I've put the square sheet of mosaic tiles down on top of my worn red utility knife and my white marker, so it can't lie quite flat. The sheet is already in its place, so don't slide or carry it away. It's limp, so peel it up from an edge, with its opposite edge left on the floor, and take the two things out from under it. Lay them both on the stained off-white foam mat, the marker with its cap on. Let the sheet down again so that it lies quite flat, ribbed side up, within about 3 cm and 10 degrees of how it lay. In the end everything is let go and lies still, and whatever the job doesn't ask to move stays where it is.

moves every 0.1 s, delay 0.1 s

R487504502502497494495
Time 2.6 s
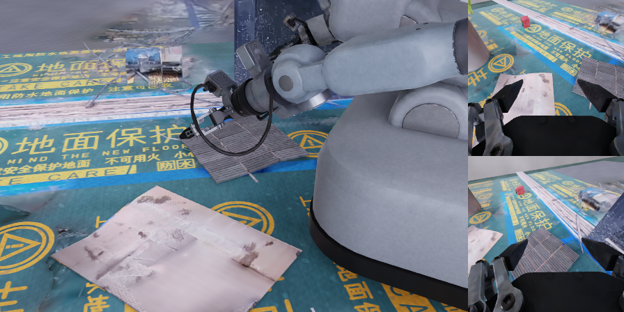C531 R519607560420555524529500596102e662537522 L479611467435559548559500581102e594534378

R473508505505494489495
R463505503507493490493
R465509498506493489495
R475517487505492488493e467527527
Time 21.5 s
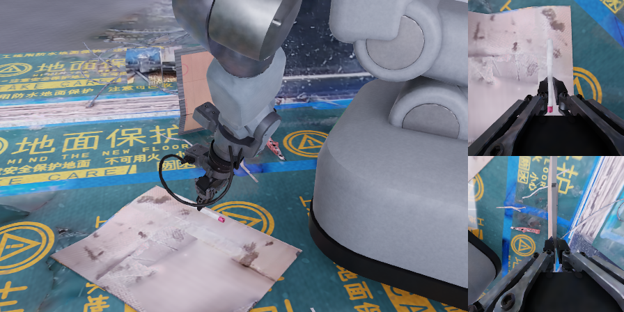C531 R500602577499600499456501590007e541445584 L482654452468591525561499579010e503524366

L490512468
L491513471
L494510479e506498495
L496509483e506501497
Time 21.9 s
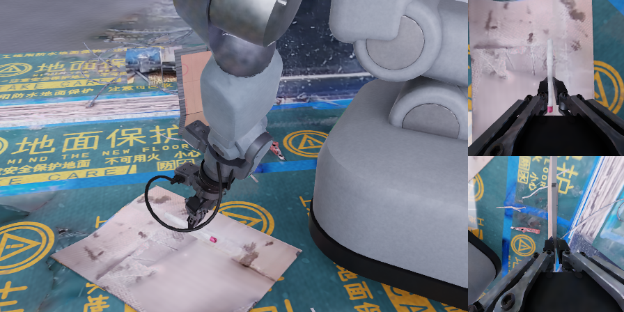C531 R500602577499600499456501590007e541445584 L478658441468591525560500580010e503520364

L497510487
L496510487
L496508490
L498506492
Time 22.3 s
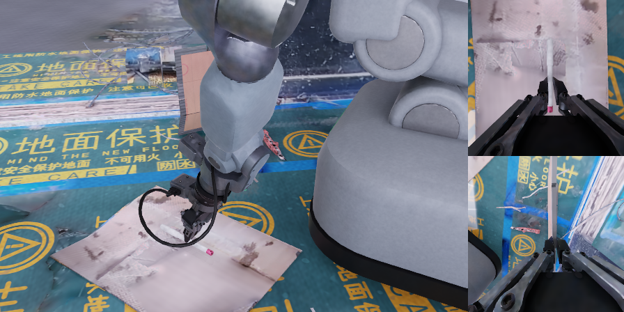C531 R500602577499600499456501590007e541445584 L476662436468592524560500580010e505520363

L499505494
L500507496
L501508498
L502509499
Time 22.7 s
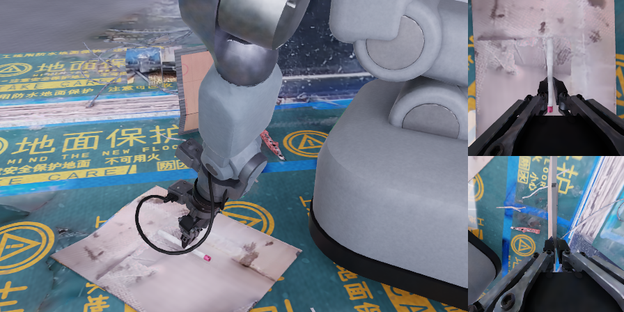C531 R500602577499600499456501590007e541445584 L475664434468591524560500580010e505521363

L502507499
L502503499500500500520
L501501499500500500520
L501501499500500500517
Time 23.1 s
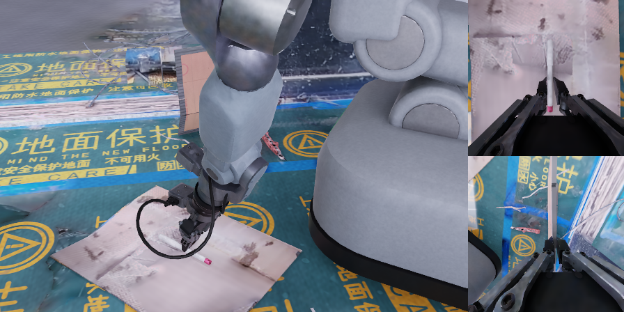C531 R500602577499600499456501590007e541445584 L475665434468591524560500580019e505522364

L501501499500500500505
hold
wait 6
L501491501
L500482501
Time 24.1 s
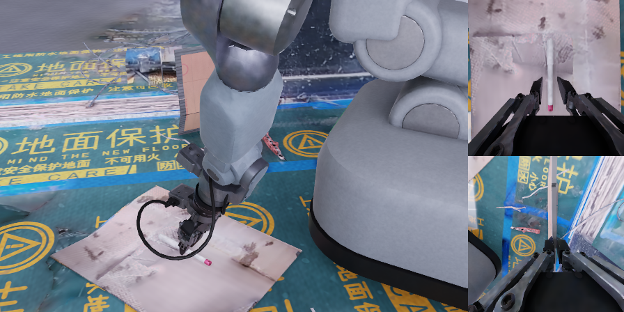C531 R500602577499600499456501590007e541445584 L476665434468591524560500580029e505521364

L505472511
L509465524500502500500
L513470534501504500500
L512478534502505500500
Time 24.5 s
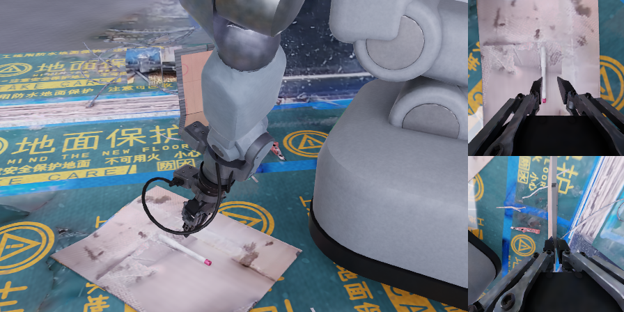C531 R500602577499600499456501590007e541445584 L479655438468592523562501579029e504517362

L514484533501506500500
L514487533501506500500
L515489534501506500500
L514491532500505500500e504516506
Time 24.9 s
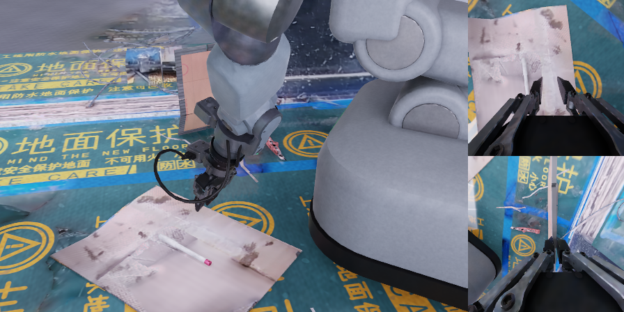C531 R500602577499600499456501590007e541445584 L484649451470592527568501573029e504519363

L515492534501505500500e505518507
L514493534501505500500
L514494532500506500506
L513494533501506500506
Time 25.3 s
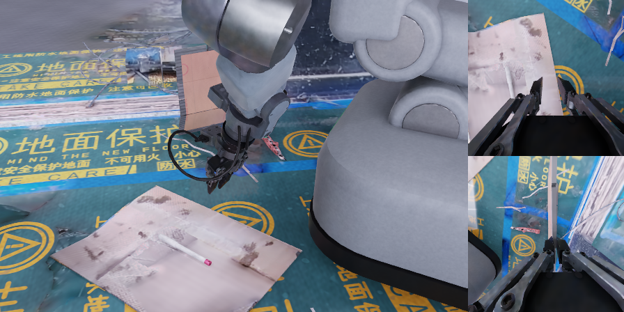C531 R500602577499600499456501590007e541445584 L491647464472592529573501568030e505527367

L514495533501505500506
L514496533500505500500
L515496533500506500500
L514497532501506500500
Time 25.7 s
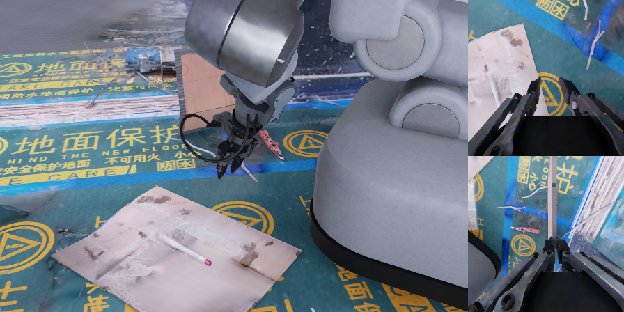C531 R500602577499600499456501590007e541445584 L497645477475592531579501562036e505535373

L514498532501505500500
L513499531500505500500
L513500532500506500506
L512500531500506501506
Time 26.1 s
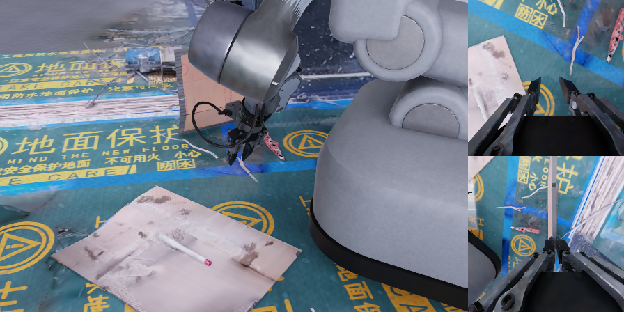C531 R500602577499600499456501590007e541445584 L504645490478592534583500555037e505543381

L513501531500505501506
L514501531500505500500
L513502531500506500500e488511530
L512502530499506500500e484508533
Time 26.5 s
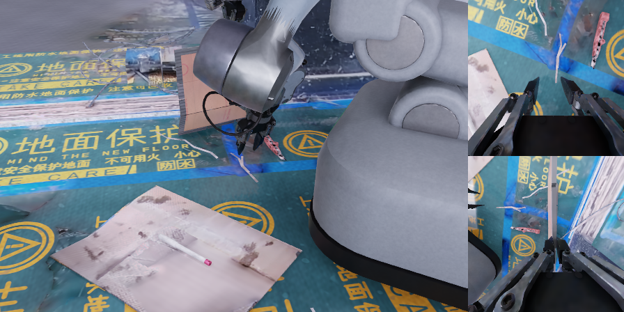C531 R500602577499600499456501590007e541445584 L510645503481591536588500548043e504550391

L511503531499506501500
L512503531500505501500
L513504530500505500506
L512505530500506500506e486503536
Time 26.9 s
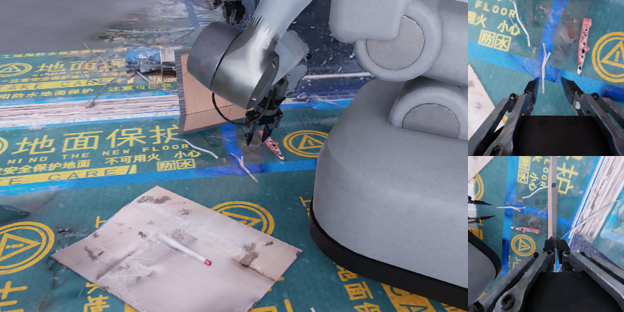C531 R500602577499600499456501590007e541445584 L516646516484592537591500541044e501554404

L512505530500506501505e482500539
L509505530499506502500
L512507530499505500500
L512508529500505500500
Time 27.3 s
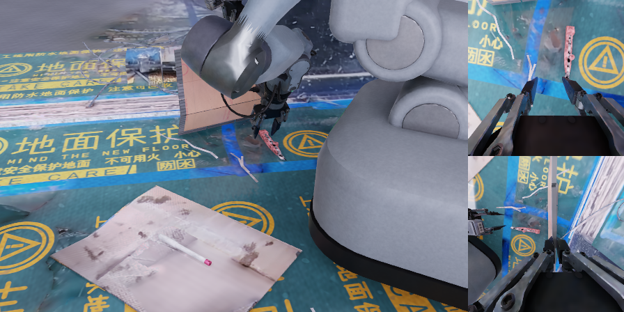C531 R500602577499600499456501590007e541445584 L522648527486591538594500534049e498556417

L506506515500503501500e487494526
L504506513e486492527
L503506517
L507505519500501500500
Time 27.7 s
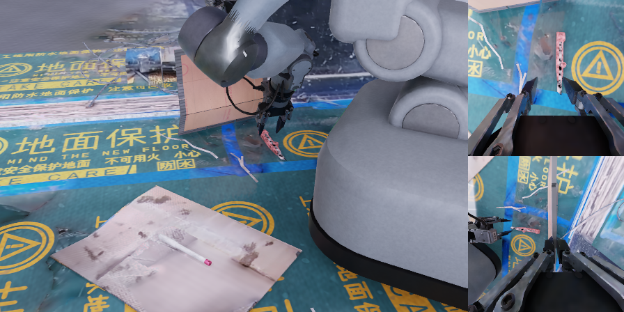C531 R500602577499600499456501590007e541445584 L526650536488591539595500530049e495556428

L503505509
L502505506e493495516
L503505507e493494519
L501503509
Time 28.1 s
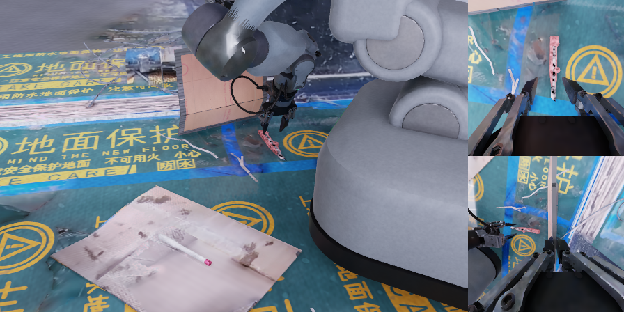C531 R500602577499600499456501590007e541445584 L529652541489591539595499530049e496556435

L500504506
L501504506
L502504506e498497512
L503504505e497496512
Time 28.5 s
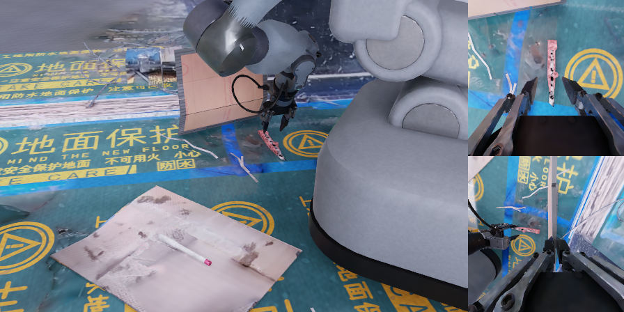C531 R500602577499600499456501590007e541445584 L530654545488591539596500530049e496555440

L500502505
L499502502
L499501501
hold
